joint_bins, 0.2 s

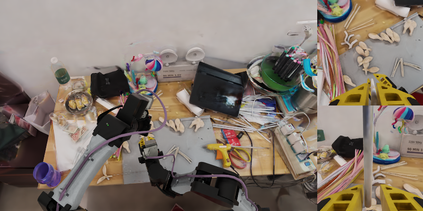R joints 66 125 56 67 53 0, 321 81 130, 98 22 -2, 22 -97 2, 18. L joints -36 93 103 -65 -5 -10, 334 84 296, 52 -27 -81, -42 -91 3, 8. Camera -49 50 1061, 50 -3 -87, -6 -100 0

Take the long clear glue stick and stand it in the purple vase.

129 126 126 128 129 129 50 128 128 129 127 128 128 0
